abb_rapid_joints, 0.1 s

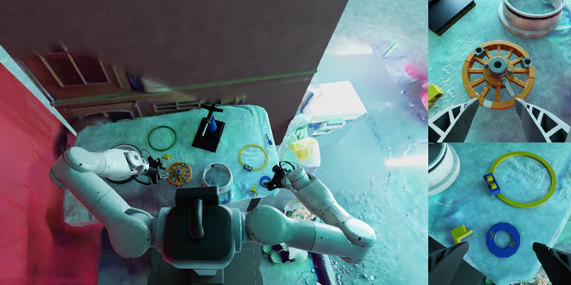R joints 8 15 -41 -115 52 26 18, 305 -354 91, 41 29 -86, 58 -81 1, 80. L joints -31 -47 81 -105 -73 -8 -18, 372 190 94, 14 -50 -85, -97 -25 -1, 44. Camera -169 -33 1320, 50 -3 -86, -5 -100 0
T_ROB_R: MoveAbsJ [8.2,14.8,-41.4,-115.1,52.3,26.5,18.1], vmax, fine, tool0;
T_ROB_R: g_MoveTo 79.8;
T_ROB_L: MoveAbsJ [-31.5,-47.4,81.3,-104.7,-73.5,-7.5,-17.8], vmax, fine, tool0;
T_ROB_L: g_MoveTo 44.1;

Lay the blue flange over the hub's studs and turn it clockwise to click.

T_ROB_R: MoveAbsJ [7.7,14.8,-42.6,-113.7,52.0,24.3,18.0], vmax, fine, tool0;
T_ROB_R: g_MoveTo 79.9;
T_ROB_L: g_MoveTo 44.8;
